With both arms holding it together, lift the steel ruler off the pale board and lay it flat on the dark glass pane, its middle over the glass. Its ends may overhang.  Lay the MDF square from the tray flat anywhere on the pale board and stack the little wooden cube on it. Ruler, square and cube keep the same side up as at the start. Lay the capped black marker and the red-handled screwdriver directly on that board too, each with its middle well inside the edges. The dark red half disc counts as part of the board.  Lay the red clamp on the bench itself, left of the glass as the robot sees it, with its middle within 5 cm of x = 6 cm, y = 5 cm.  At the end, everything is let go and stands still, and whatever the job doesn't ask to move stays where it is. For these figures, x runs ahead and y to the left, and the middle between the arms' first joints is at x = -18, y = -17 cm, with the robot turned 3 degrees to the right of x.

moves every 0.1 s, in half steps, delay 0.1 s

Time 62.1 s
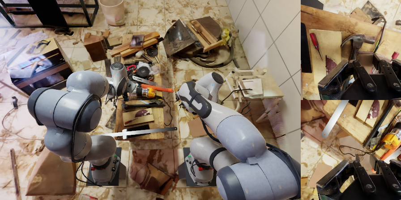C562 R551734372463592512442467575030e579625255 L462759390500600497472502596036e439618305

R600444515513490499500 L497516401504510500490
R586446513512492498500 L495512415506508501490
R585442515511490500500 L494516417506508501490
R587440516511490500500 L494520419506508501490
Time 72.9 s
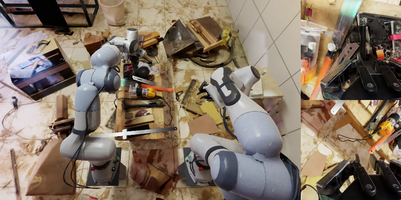C562 R581721377456588517438456565030e575624257 L474767459498597476472522593024e442665366

L511538505
L511532509
L510528511
L510528513
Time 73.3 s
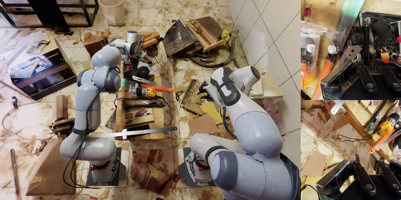C562 R581721377456588517438456565030e575624257 L474772457498596473473525593024e442667367

L510530513
L512532512
L512530514
L512526514
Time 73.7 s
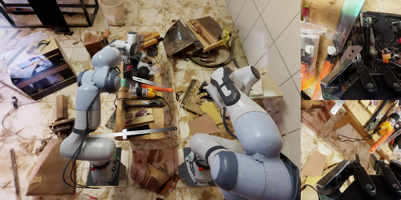C562 R581721377456588517438456565030e575624257 L474774457498596473473526593024e442668368

L512520514
L509518515
L509516515
L509516515
